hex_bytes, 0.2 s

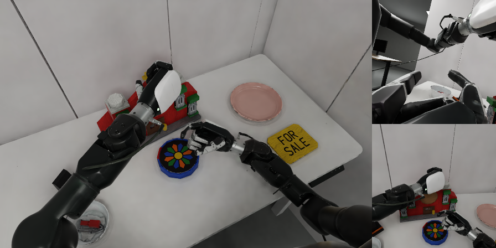R 11 621 395, -61 -36 -70, -67 -24 71, 46, tips -10 116 178, -8 185 179, -9 118 108, -35 125 113, -59 129 105. L -104 513 540, -52 25 82, 85 0 53, 47, tips 9 115 182, 9 185 180, 12 122 112, 39 125 116, 64 129 106. Camera 789, 0 80 60, 100 0 0

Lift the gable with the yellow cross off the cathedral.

8008008008008008007D38008008008008008008008008008008008008008008007F48028568008008008D7800800800800800800800800800800800800800800800
